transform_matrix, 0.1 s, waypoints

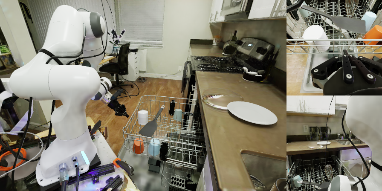R 376 257 -193, 48 -60 -64, -78 -62 0, 0. Camera -24 -490 410, 52 72 -46, 81 -59 0
matrix: 0.403 -0.781 0.477 0.376 -0.501 -0.624 -0.600 0.257 0.766 0.002 -0.643 -0.193; gripper: 0.000

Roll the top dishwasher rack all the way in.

matrix: 0.402 -0.782 0.476 0.388 -0.504 -0.623 -0.598 0.244 0.764 0.001 -0.645 -0.193
